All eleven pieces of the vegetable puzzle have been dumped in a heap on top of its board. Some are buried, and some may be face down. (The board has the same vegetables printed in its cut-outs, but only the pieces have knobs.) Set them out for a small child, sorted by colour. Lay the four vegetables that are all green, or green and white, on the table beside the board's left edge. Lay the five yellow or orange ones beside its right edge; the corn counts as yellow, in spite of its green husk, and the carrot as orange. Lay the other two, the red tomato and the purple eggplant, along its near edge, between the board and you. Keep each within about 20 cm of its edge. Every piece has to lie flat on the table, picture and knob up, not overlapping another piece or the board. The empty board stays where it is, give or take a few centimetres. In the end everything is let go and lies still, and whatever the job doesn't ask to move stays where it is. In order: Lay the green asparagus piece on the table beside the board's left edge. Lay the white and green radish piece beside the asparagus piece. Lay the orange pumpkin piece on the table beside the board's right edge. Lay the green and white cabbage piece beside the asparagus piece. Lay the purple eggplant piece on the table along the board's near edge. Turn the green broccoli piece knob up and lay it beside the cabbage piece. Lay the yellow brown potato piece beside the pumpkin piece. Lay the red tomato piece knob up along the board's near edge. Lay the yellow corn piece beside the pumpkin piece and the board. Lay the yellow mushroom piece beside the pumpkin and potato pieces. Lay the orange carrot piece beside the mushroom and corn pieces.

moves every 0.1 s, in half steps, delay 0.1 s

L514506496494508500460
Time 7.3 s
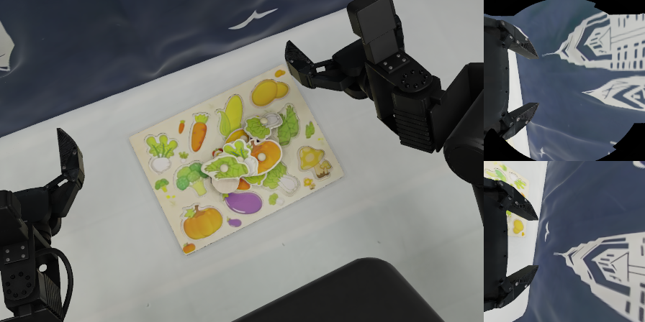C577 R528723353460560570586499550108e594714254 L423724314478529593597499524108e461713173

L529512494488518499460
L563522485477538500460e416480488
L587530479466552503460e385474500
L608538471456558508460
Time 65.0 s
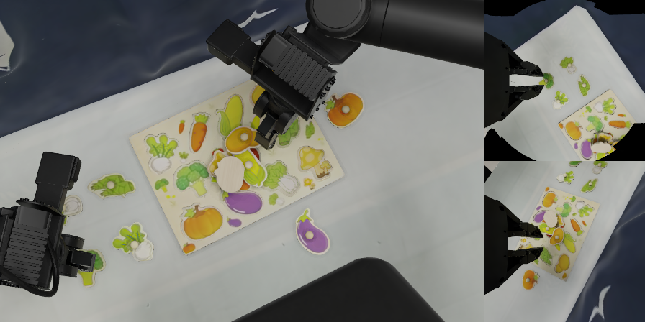C577 R511758319493599491562511578027e585669311 L437758269500600500599500485025e397664213

R480500496
R492498500
hold
hold
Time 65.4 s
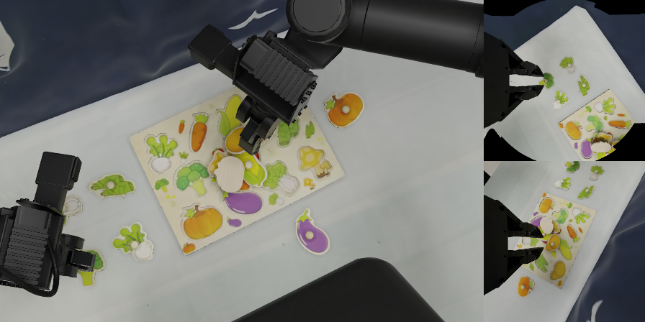C577 R507758318492599491562512578027e581669311 L437757269500600500599500485025e397664213

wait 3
R494506505
R488512507
R478526512
R470538516501502502500
R476544512
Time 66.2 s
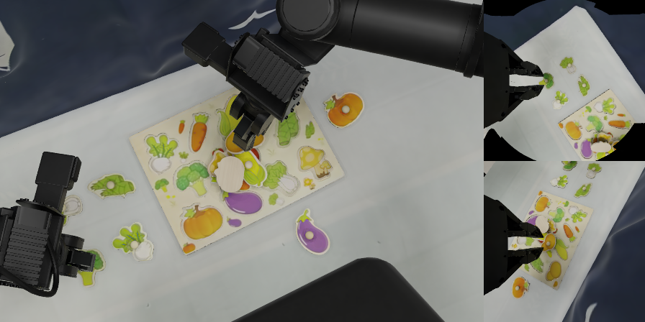C577 R503762321492599491562512578027e576671311 L437757269500600500599500485025e397664213

R484542504
R490530499
R495522496
R498512499
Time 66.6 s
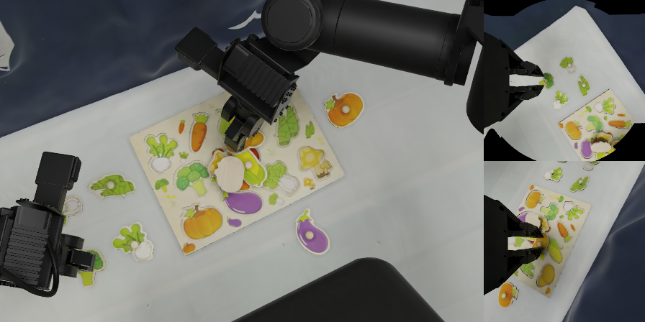C577 R501768322491599491562512577027e573673310 L437757269500600500599500485025e397664213

R501506498
R500502500
hold
R500502500500500500473
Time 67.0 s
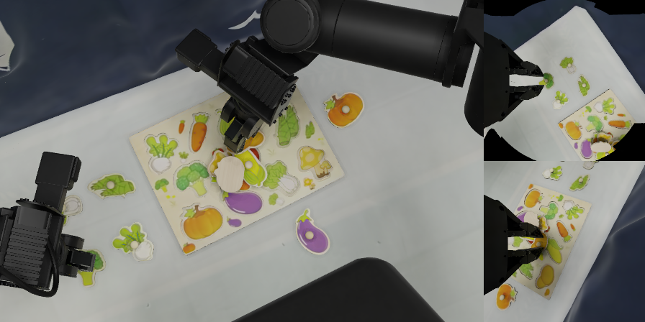C577 R501769321491599491562512577027e572674310 L437757269500600500599500485025e397664213

R500502500500500500473
R500502500500500500482
R500502500500500500489
R500502500500500500489
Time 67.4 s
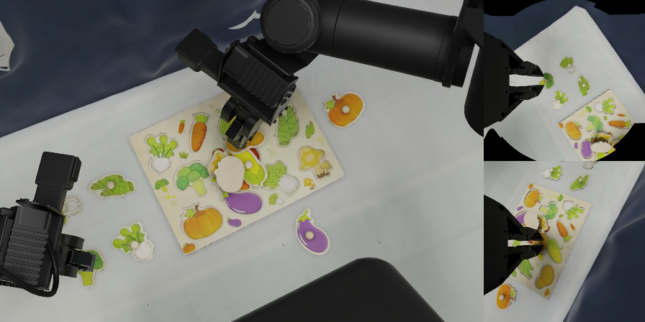C577 R501769322491599491562512577012e572673310 L437757269500600500599500485025e397664213

R500502500500500500489
R500488500
R500472500
R508438509501498498490
R516412523502498499490
R548440566507500498490
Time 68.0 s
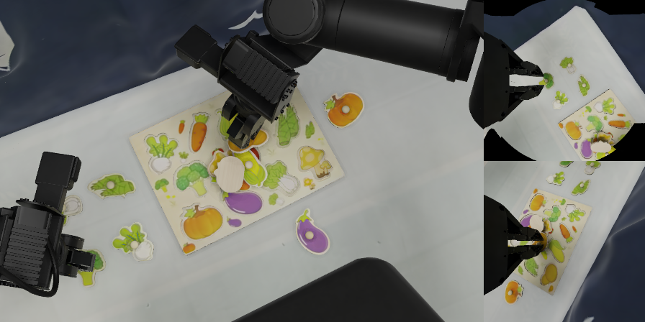C577 R502762321493599490562512578012e574671311 L437757269500600500599500485025e397664213

R580478596510500495490
R601502611510504493490
R596504607508502494490
R591516601508502494490
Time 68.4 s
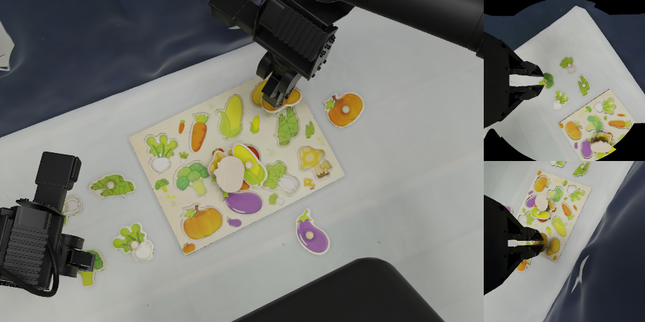C577 R521759341497600497562505579012e579665313 L437757269500600500599500485025e397664213

R584526597508502494490
R559544563504502495490
R534556535e487498502
R510546509e487500500
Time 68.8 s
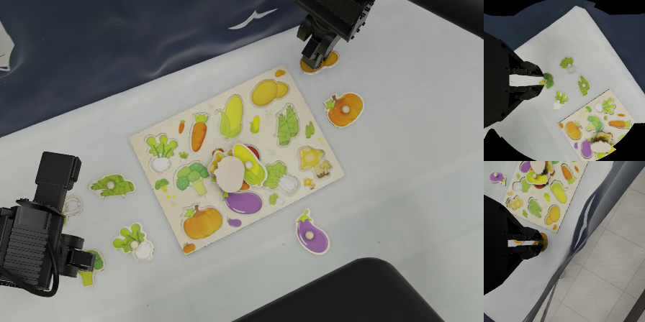C577 R532768355499600499563501578012e580664313 L437757269500600500599500485025e397664213

R511530505
R503510505
hold
hold
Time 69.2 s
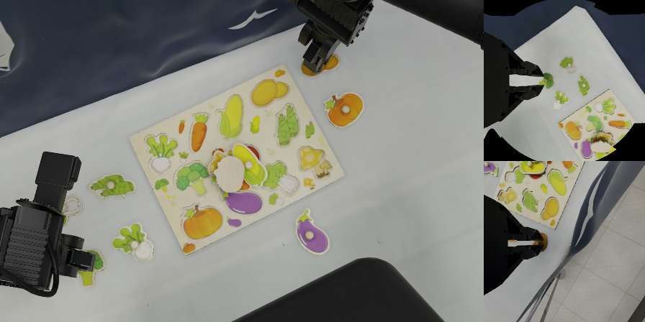C577 R533771356500600500563500578012e578665313 L437757269500600500599500485025e397664213

hold
R500500500500500500540
R500500500500500500540
R500486500500500500540
R498472499500500500539
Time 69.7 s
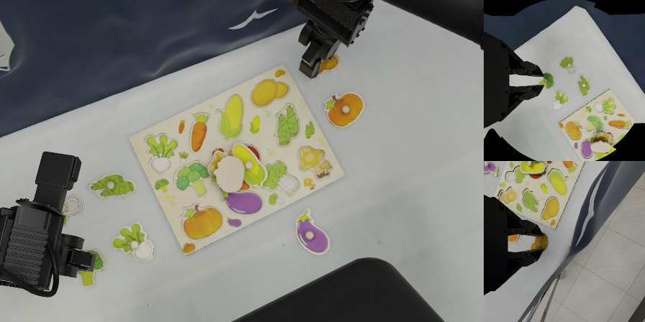C577 R534771356501600500563500578042e579664313 L437757269500600500599500485025e397664213

R486444483501496504527
R475422470502492507516
R453442432504484514506
R435470402505478520500e562496489
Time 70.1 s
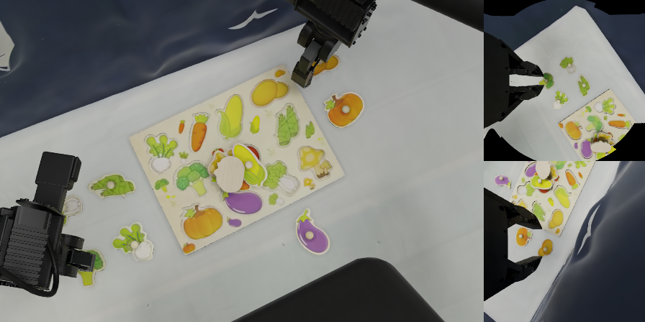C577 R530761351498600501559501580073e584662313 L437757269500600500599500485025e397664213

R432498376502472521500e556508485
R438504378505468520500
R434504375504468522500
R432504374503468524500
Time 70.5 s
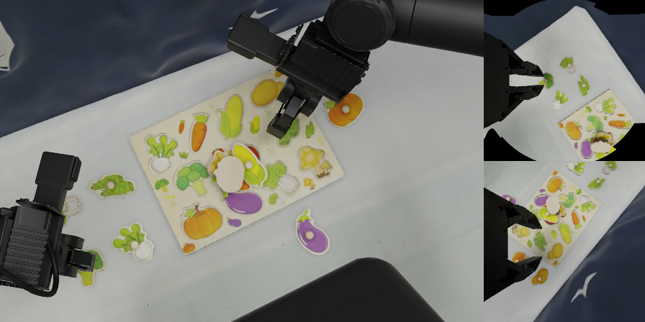C577 R514759325481598502540506592074e594664310 L437757269500600500599500485025e397664213

R439502388503476520500
R447502397500482513500
R462500429500488508500
R475500449500492506500e494526492
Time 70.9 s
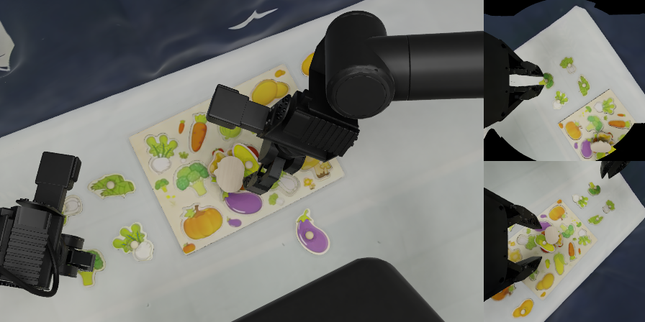C577 R505760308471596501527507596074e595669308 L437757269500600500599500485025e397664213

R491500481e500518494
R495498490
hold
hold
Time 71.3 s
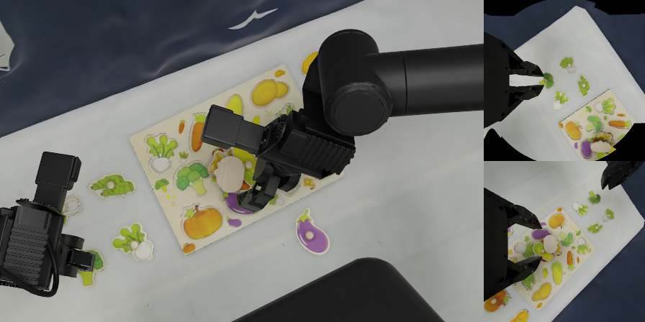C577 R503760304469595501525508596074e595671307 L437757269500600500599500485025e397664213

R493502502502492501500
R488508505504486501500
R484516506510470503500
R483522508515456504500
R481528501512462503500
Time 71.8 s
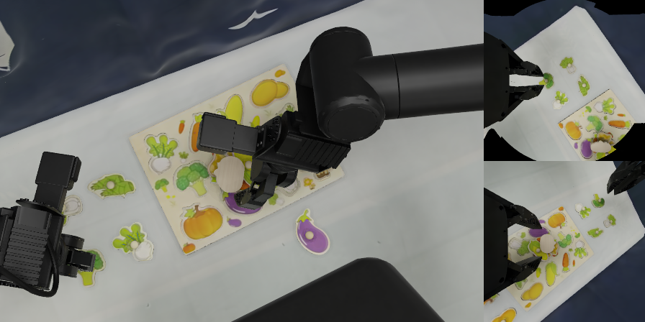C577 R499763306467594501505501600074e592672308 L437757269500600500599500485025e397664213

R480534498506476502500
R486532498502490501500
R494524500
R498512501
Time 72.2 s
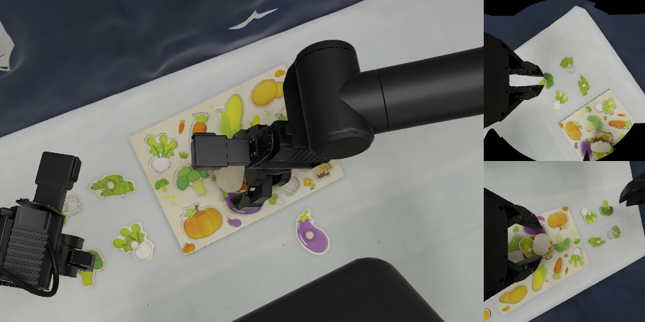C577 R496769306466594500494498600074e589672308 L437757269500600500599500485025e397664213

R499506498
hold
hold
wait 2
R501500502500500500472
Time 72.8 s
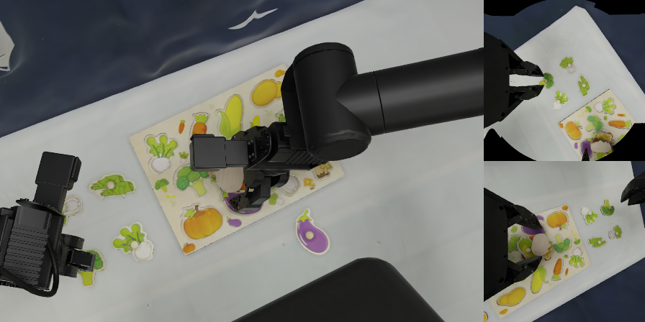C577 R496770305466594500494498600074e589673308 L437757269500600500599500485025e397664213

R500500500500500500472
R500500500500500500478
R501500502500500500489
R501500502500500500489
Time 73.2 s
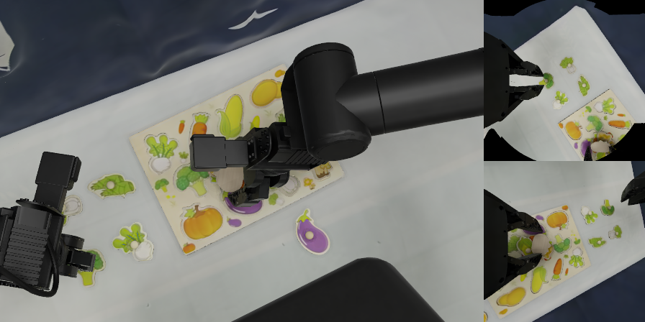C577 R496770305466594499494498600058e589672308 L437757269500600500599500485025e397664213

R500500500500500500489
R500488500
R500478500
R506456502
R513438504
R517450507
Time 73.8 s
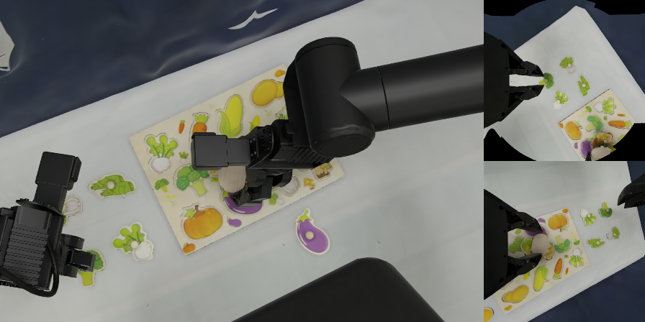C577 R498763304467594499494499600058e591670309 L437757269500600500599500485025e397664213

R517470507
R512488501
R504494501
R500496500
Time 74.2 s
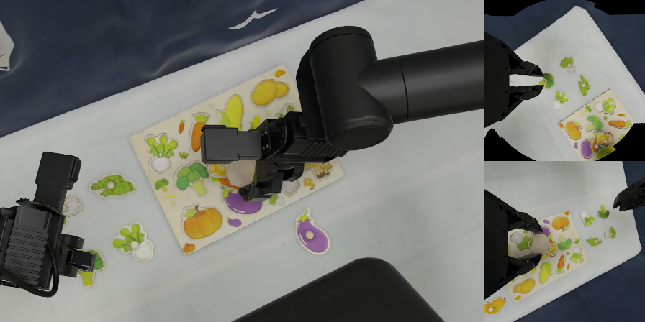C577 R501760306466594500495498600058e594667309 L437757269500600500599500485025e397664213

hold
hold
R498496499
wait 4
R500492500499498504490 L505498504502500494500
R500484500500498506490 L513496506503498488500
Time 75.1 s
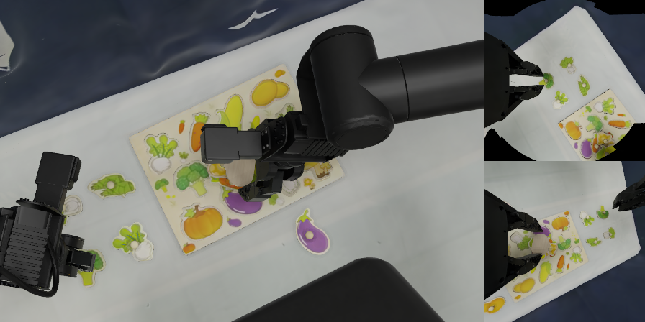C577 R500759305466594499494499600058e595667308 L437757269501600500599499485025e397664213

R498478501502492523490 L531490515510498474500
R494474498501484538490 L546486522511496462500
R510480495499480546490 L556478529514494452500
R507482490499478554490 L565476534516494444500
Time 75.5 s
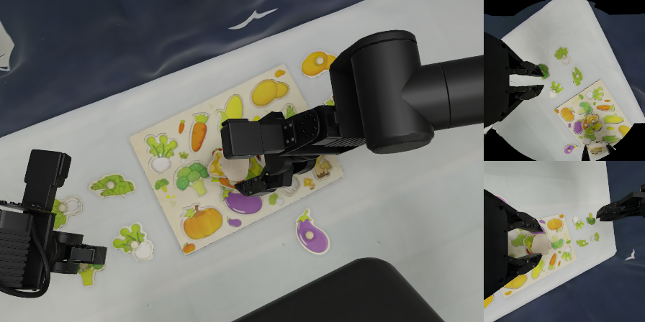C577 R498753306446584497486495599058e607664304 L445755273523597507597478486025e396663209

R511488491498478556490 L568476532517494440500
R513496491497478553490 L570478531517494440500
R512498495497478553490 L566480530517494442500
R507496496499478554490 L566482530515494442500
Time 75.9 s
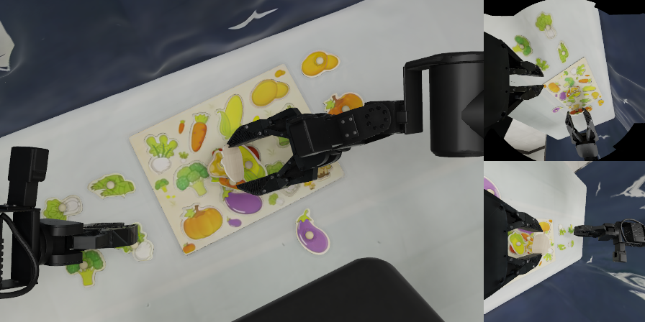C577 R496746305418555484472485595058e619667295 L460749280561577520579441483025e396664203

R504496495499478554490 L566482530515492442500
R498496491498478556490e431604488 L570482531515494440500
R495496494501480548490e417606484 L572486525515496440500e529568506
R491496495498484541490 L571486527513494441500e538580513
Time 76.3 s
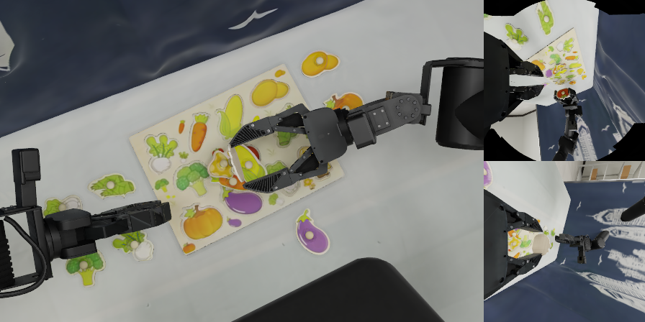C577 R496741303407515467464471588058e609683293 L476743288588536531544414475025e399673203

R490494499500490529490 L563486527511494447500
R490500497499496518490 L553488524511494453500
R496502499500498508490 L535494516509496469500
R498504499 L525502507503498482500
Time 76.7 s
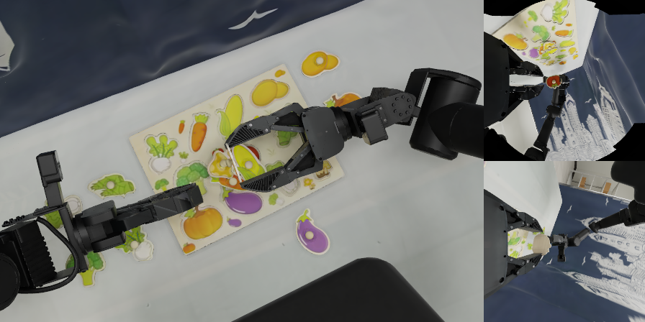C577 R495740303408500462464466587058e598694290 L487739293593503536515406468025e406685206

L512502503500500492500
L506502500
hold
hold
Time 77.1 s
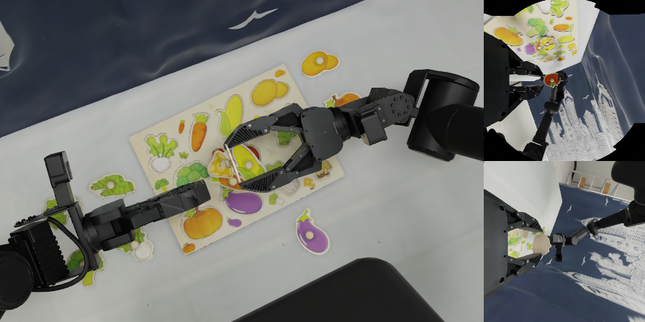C577 R495740303408500462464465587058e597694290 L488739294593500536512406468025e408688207

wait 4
L502500507
L504498514
L511492532503498497500
L517488549504498493500
L525488545504498495500
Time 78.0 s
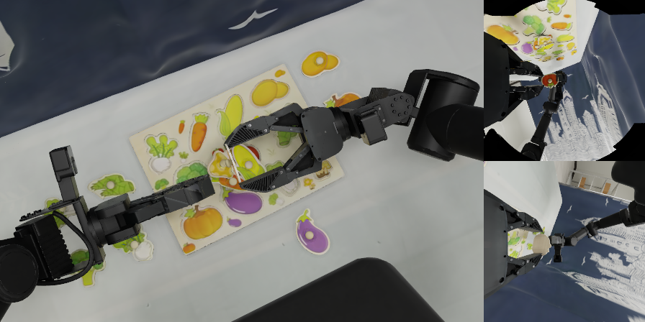C577 R495740303408500462464465587058e597694290 L490739297593498536510406468025e409689209

L527490535
L521494523
L516494515
L505496510
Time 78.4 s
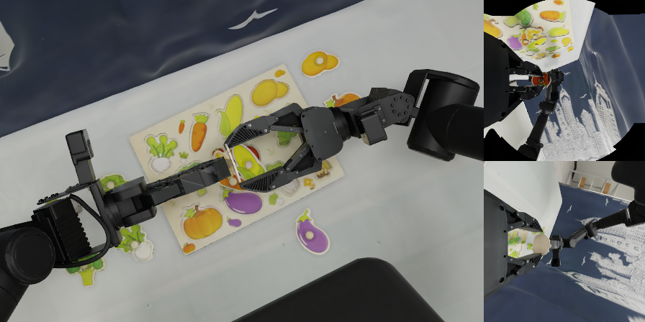C577 R495740303408500462464465587058e597694290 L495738302593496536509406467025e412692214

L500496506
L498498506
L498498506
L498496506
L497498503
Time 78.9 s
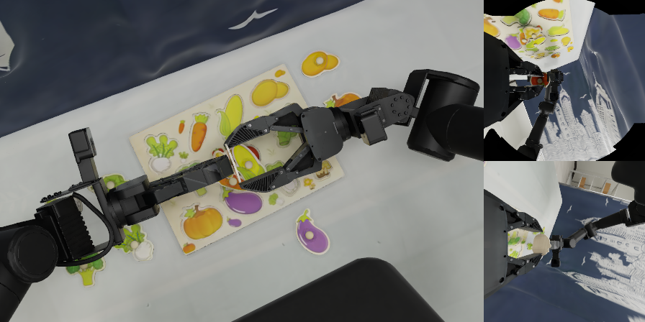C577 R495740303408500462464465587058e597694290 L496737303593496537509406467025e413692214

hold
hold
hold
L500498500500500500475
L500500500500500500475
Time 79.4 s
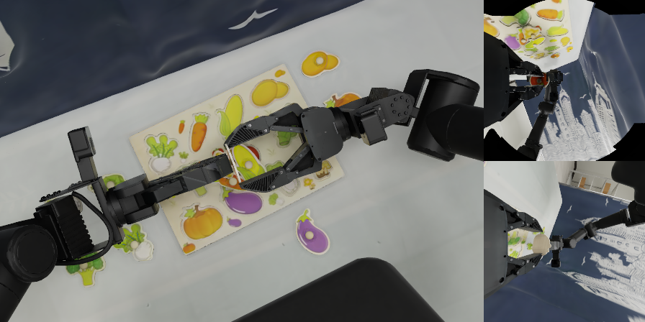C577 R495740303408500462464465587058e597694290 L496737303593496537509406467021e413692214

L500500500500500500483
L500500500500500500489
L500500500500500500489
L500500500500500500489
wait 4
R500500500500500500516
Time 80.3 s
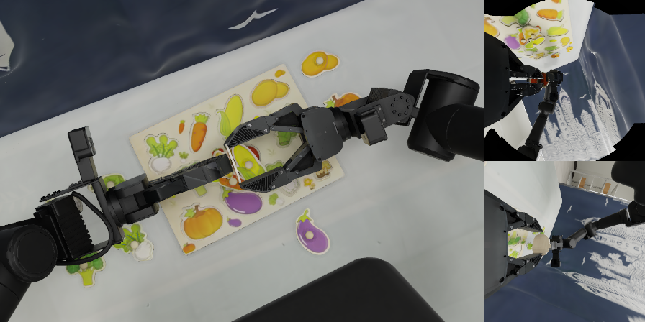C577 R495740303408500462464465587058e596694290 L496737303593496537509406467012e413692214

R500500500500500500516
R500500500500500500513
R500500500500500500506
hold
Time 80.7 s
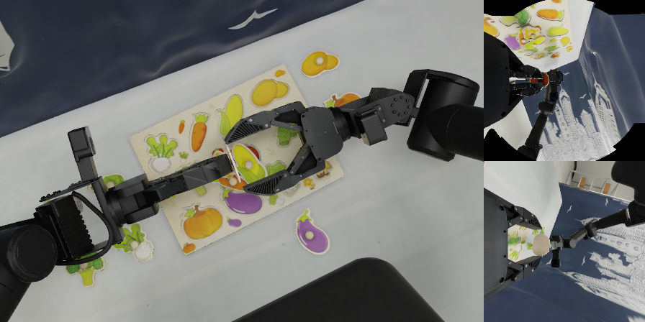C577 R495740303408500461464465587072e596694290 L496737303593496537509406467012e413692214

hold
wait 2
R513500504
R524500509
R553504524495508488500 L487500494
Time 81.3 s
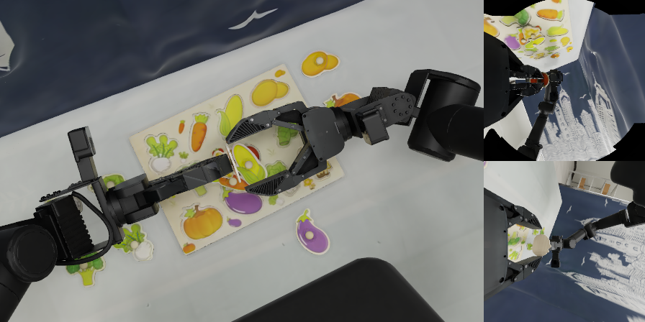C577 R496740303408500461464465586073e599693290 L496737303593496537509406467012e412692214

R577506535492516477500 L476502489
R591506539488526461500 L477516466496502513490
R585504537485532452500 L487528444492504529490
R579500529485534450500 L508532436485506546490
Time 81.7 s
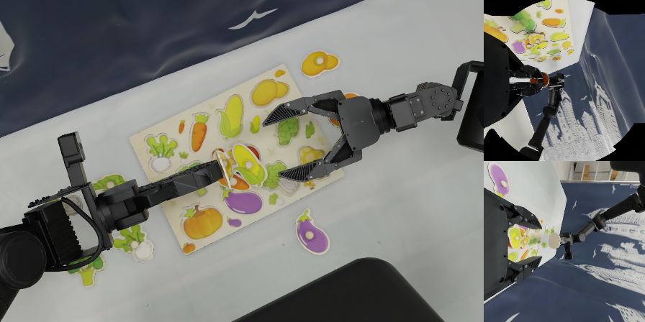C577 R510743311405517475471479594073e615681289 L491739300593503537516407468012e410689211

R569502526485534450500 L526532439481506557490
R562504524483532449500 L535520445483508560490
R559502527483534451500 L531518451483510560490
R554502528485534452500 L528516454483510560490
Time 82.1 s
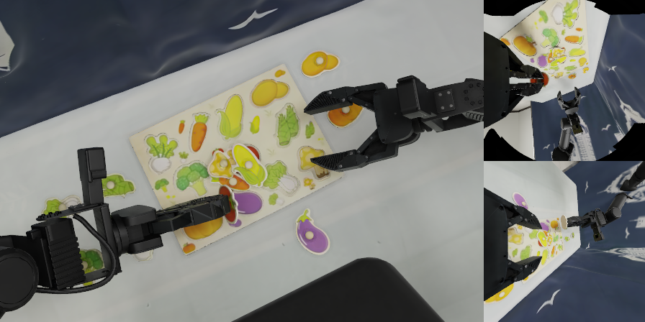C577 R525746317414551494492499600073e633659283 L495747289583546531553417480012e404682206

R550504529485534450500 L527516458483510560490e511512534
R547502530487534450500 L531516457483510558490e527528551
R547502530487532452500 L532516461485508558490
R551504533487532452500 L531524457483510560490
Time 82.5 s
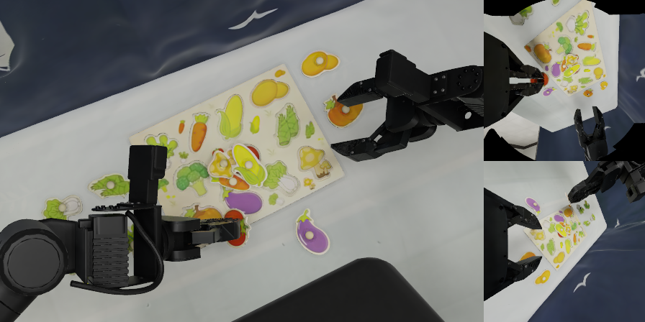C577 R538750323439579505520509597073e636650281 L498752281555581519584447487012e407684215

R548506537487532450500 L534528456481510559490
R551508540487532450500 L531540459481510559490
R556510545487532450500 L526552462481508557490
R558512544488530457500e434542556 L519562470486506540490
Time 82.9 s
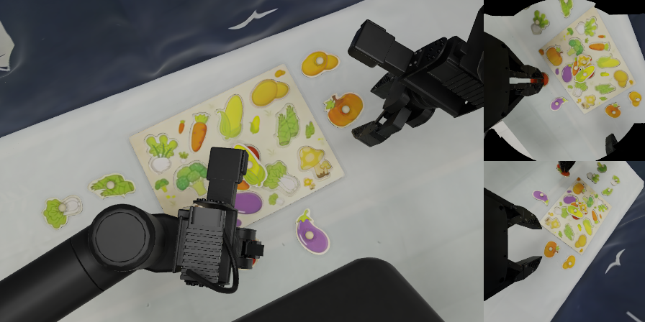C577 R551754328474596505547508588073e628653291 L502759273515599505598486487012e419691231

R556514543488526461500e437538546 L514566481491504522490e541502545
R544516529491520474500 L501552490497502512490e513486533
R530512519494512486500 L499532498
R518504511498504493500 L498516499
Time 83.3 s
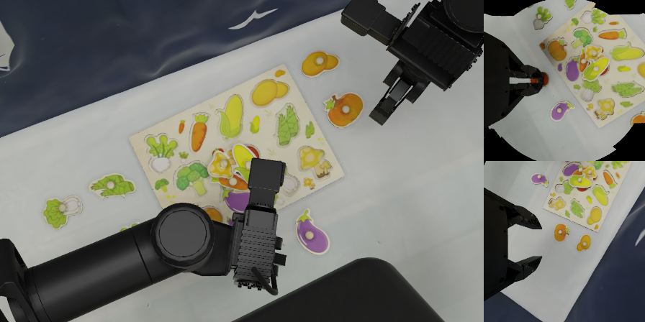C577 R562757336499600500562501578073e617659300 L504770270500600501599500485012e428692241

R505502504 L501508498e498492508
L501502496e498492508
hold
L503500497
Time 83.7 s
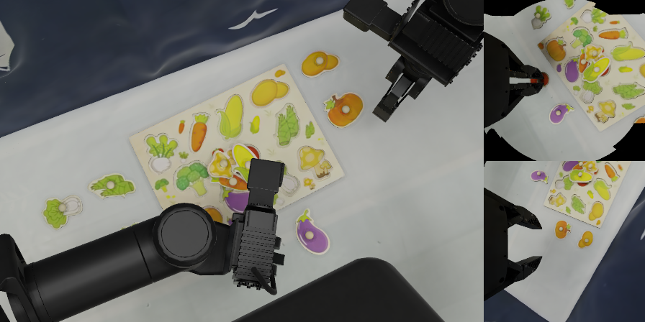C577 R563757336500600500563500578073e616659300 L504771270500600501599500485012e428692242

L503502497
hold
hold
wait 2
R500500500500500500460 L500500500500500500515
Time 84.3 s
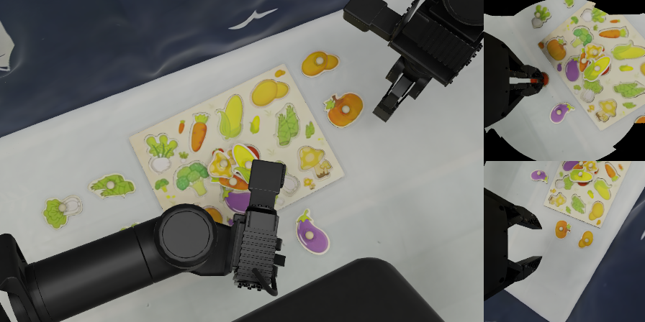C577 R563757336500600500562500578073e616659300 L504771270500600500599500484012e428691242

R500500500500500500460 L500500500500498500515
R500500500500500500462 L500486500500498500512e490472520
R500500500500500500480 L500470500500500500505e485460529
R489500495500500500491 L476438505
